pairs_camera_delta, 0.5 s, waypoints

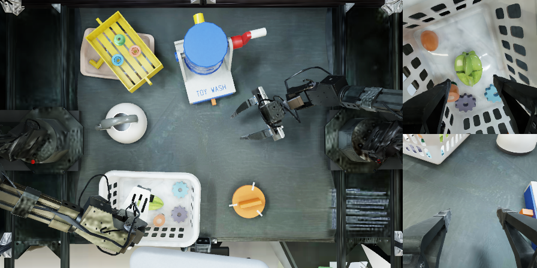R 107 -21 796, -83 39 40, -42 -91 1, 58. L -166 202 770, -9 -5 100, 33 -94 -2, 56. Camera 870, 1 -1 -100

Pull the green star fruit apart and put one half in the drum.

R: position x=+0 y=+0 z=+0 rotation rx=+0.1 ry=+0.3 rz=+0.2 grip=+1 | L: position x=-5 y=+0 z=+25 rotation rx=+0.0 ry=-0.3 rz=+0.0 grip=+1
